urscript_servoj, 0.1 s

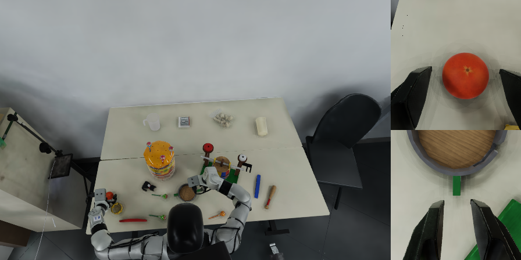R joints -77 -43 58 -1 5 49 77, 289 -65 49, -4 25 -97, 99 14 -1, 23. L joints -6 83 -15 32 -75 12 -27, 277 420 22, 76 1 -65, 3 -100 1, 66. Camera -106 -13 1159, 57 -3 -82, -5 -100 0
servoj([-1.3476, -0.7528, 1.0185, -0.0102, 0.0812, 0.8623, 1.3410]) # right
rq_move(182) # right
servoj([-0.1016, 1.4493, -0.2544, 0.5518, -1.3115, 0.2031, -0.4733]) # left
rq_move(51) # left

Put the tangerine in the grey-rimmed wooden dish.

servoj([-1.3791, -0.7707, 1.0208, -0.0080, 0.1191, 0.8547, 1.3483]) # right
rq_move(181) # right
servoj([-0.1402, 1.4309, -0.2736, 0.5779, -1.2887, 0.2156, -0.4857]) # left
rq_move(50) # left
